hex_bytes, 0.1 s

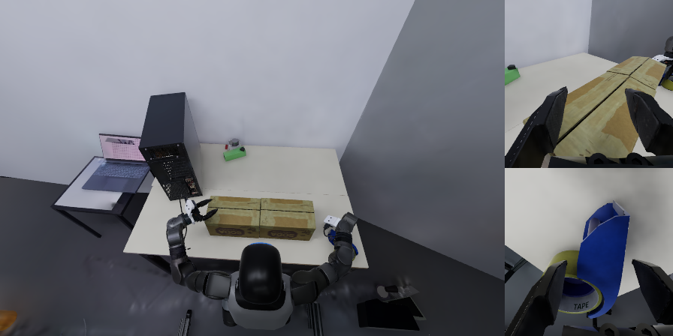R 413 994 375, 4 100 -7, 67 2 74, 64. L -187 821 458, 82 4 57, 57 -9 -81, 59. Camera 1055, -1 77 64, 100 1 0

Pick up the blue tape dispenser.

7FD7FC8807FC7C38003B5800800800800800800498
